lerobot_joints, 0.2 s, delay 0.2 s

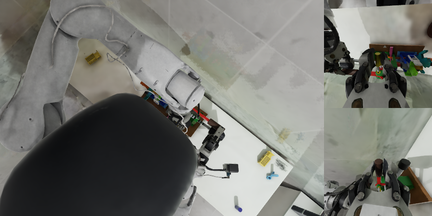R joints -125 -81 72 -131 -11 0 -16, 350 -151 151, 100 5 -4, -3 -8 -100, 22. L joints -29 -74 27 -106 85 -53 22, 262 -18 150, -24 -18 -95, -4 98 -17, 14. Camera 156 -38 994, 14 12 -98, 65 -76 0
{"right_j1.pos": -125.1, "right_j2.pos": -80.7, "right_j3.pos": 71.6, "right_j4.pos": -130.9, "right_j5.pos": -10.7, "right_j6.pos": -0.3, "right_j7.pos": -16.2, "right_grip.pos": 19, "left_j1.pos": -29.2, "left_j2.pos": -74.3, "left_j3.pos": 26.6, "left_j4.pos": -106.3, "left_j5.pos": 85.4, "left_j6.pos": -52.6, "left_j7.pos": 22.4, "left_grip.pos": 12}

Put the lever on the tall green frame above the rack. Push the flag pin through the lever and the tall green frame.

{"right_j1.pos": -125.1, "right_j2.pos": -80.7, "right_j3.pos": 71.6, "right_j4.pos": -130.9, "right_j5.pos": -10.8, "right_j6.pos": -0.3, "right_j7.pos": -16.2, "right_grip.pos": 0, "left_j1.pos": -31.7, "left_j2.pos": -75.8, "left_j3.pos": 29.3, "left_j4.pos": -105.2, "left_j5.pos": 85.3, "left_j6.pos": -50.1, "left_j7.pos": 24.6, "left_grip.pos": 0}
